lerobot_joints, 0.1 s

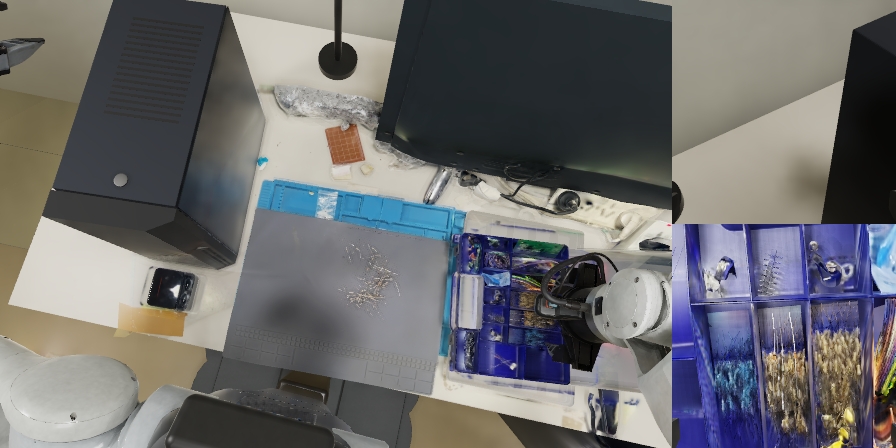R joints -86 48 67 -122 41 3 54, 270 -378 193, 0 0 -100, 100 5 0, 79. L joints 62 -14 -102 -73 -20 46 -81, 456 498 370, 71 -41 -57, -51 -86 -1, 80. Camera 160 -43 910, 23 6 -97, 24 -97 0
{"right_j1.pos": -85.7, "right_j2.pos": 48.0, "right_j3.pos": 66.6, "right_j4.pos": -122.3, "right_j5.pos": 41.4, "right_j6.pos": 3.1, "right_j7.pos": 53.6, "right_grip.pos": 99, "left_j1.pos": 62.0, "left_j2.pos": -13.7, "left_j3.pos": -102.4, "left_j4.pos": -73.5, "left_j5.pos": -19.9, "left_j6.pos": 46.2, "left_j7.pos": -81.1, "left_grip.pos": 100}

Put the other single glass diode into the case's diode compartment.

{"done": true}
